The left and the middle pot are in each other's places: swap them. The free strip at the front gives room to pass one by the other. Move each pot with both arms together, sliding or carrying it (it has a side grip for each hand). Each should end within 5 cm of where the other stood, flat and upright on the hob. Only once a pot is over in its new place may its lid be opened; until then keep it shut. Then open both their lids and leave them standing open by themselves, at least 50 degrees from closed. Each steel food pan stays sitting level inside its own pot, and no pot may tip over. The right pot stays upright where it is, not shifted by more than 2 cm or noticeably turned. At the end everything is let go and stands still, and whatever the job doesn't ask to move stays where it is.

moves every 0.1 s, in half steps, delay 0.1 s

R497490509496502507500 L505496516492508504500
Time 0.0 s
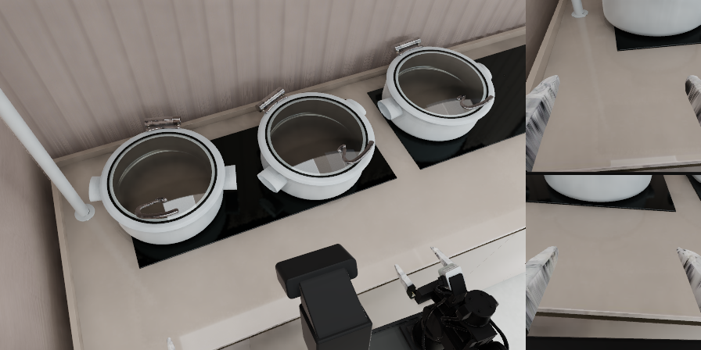C558 R590747341463519591593497538101 L435742290470515594595506529101

R492480518490504511500 L510496533484518510500
R487480534481506519500 L517500563472528514500
R485480546475510525500 L525506584465536518500
R483484551474508529500 L529518598463534524500
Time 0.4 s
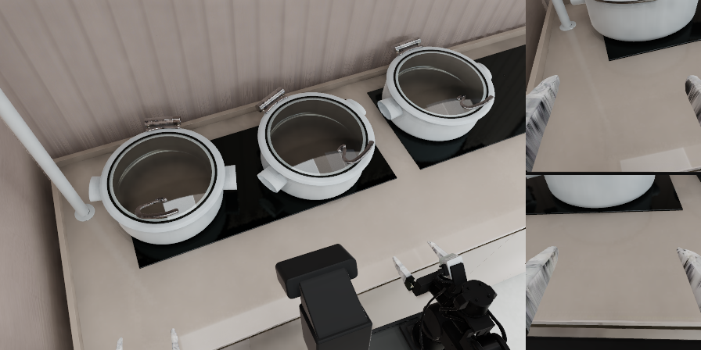C558 R588743345462523590593511536101 L438738298480518596597516517101

R489486558474510529500 L539524612463538528500
R484486556475504532495 L568532626465544535500
R489486559475506532495 L578538633468542540500
R495488566477508532485 L595542641472540546488
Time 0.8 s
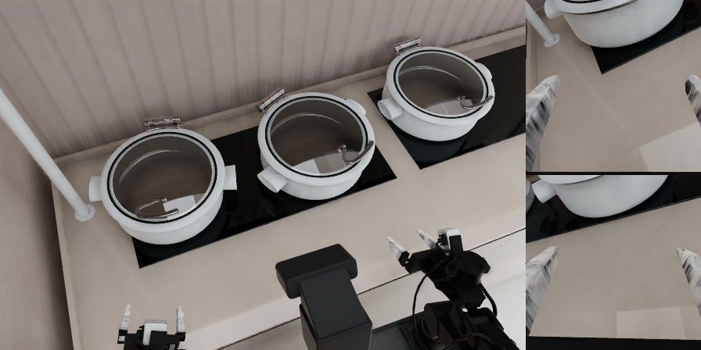C558 R584741354459529586589534531100 L440737310489527596595530503101

R489490566477504532488 L606548644477536549488
R494494570477504532482 L618556648481532553485
R490492568479500533487 L626562649484528556491
R496494570481502534481 L633568651488524557487
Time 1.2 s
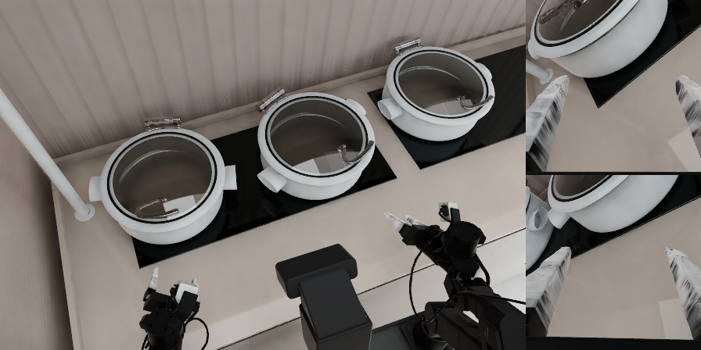C558 R581738366453533582578559521081 L449738329495531595586549488086

R494492570481500534487 L636574648492520556491
R496492570480500535482 L638578644496518556487
R496490570482500536487 L638582638498516556491
R499492567482498536488 L636582631501516555492
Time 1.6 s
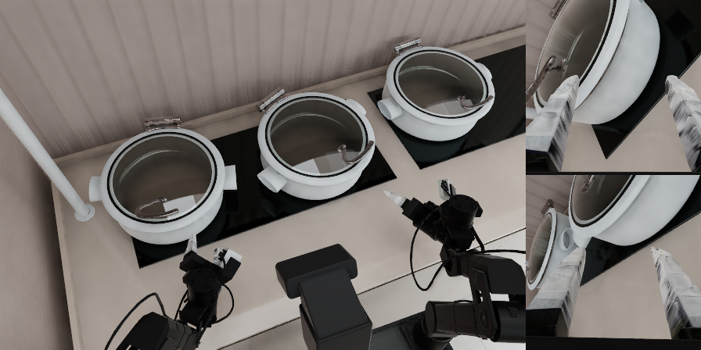C558 R579736380443531576557581510054 L467742353494529596566573482068

R500492563482498536494 L631582621504516552500
R504492564482500536500 L621580607505514548500
R503492562482498534500 L607578592505512544500
R499496567481496534500 L595572588505510542500
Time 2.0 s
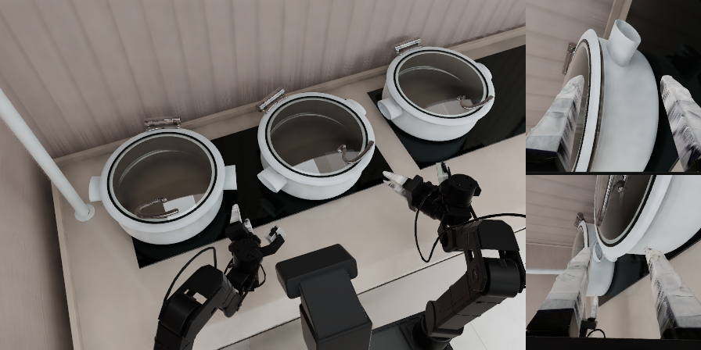C558 R578734392434525571533594498046 L488749375493520598537592484062

R494498570481496532500 L591566589508508539500
R484502560487498521500 L565558578505506529500
R476506547494498511500 L541554566503504518500
R482502523498498506500 L519538538499502510500
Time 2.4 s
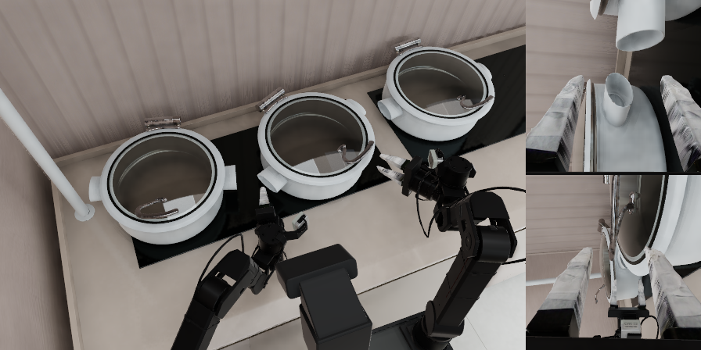C558 R576735403428520567516598487046 L502756391494512599515598489062

R492500510 L506522515
L501514503
hold
hold
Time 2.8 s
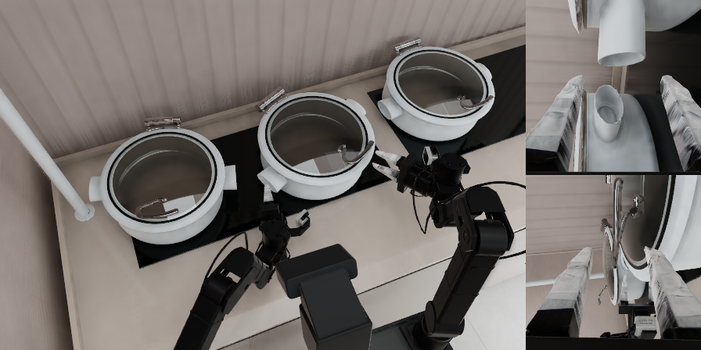C558 R574735405428519566514598487046 L503760394494512599513599489062

hold
hold
R490502511502502501500 L501500515496500499500
R480506521504506501500 L500502532495500496500
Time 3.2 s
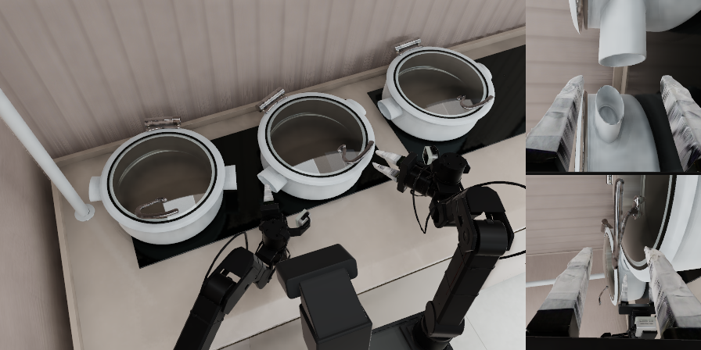C558 R574735406428519567514598487046 L503760395494513599512599488062

R463512534 L497502554497500495500
R455514542501502503500 L495506568497498495500
R458510539 L493514559
R467508529 L494516544
